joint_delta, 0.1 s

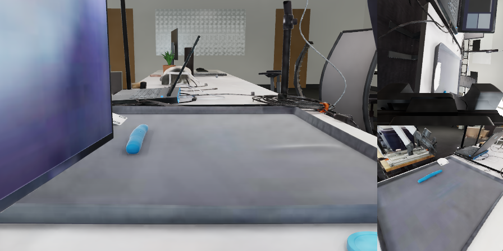R joints 55 64 18 11 26 -66, 251 167 83, 78 36 -51, 51 9 86, 52. Camera 572 -838 193, 0 98 -19, 100 0 0

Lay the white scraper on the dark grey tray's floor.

R514540471628519507501
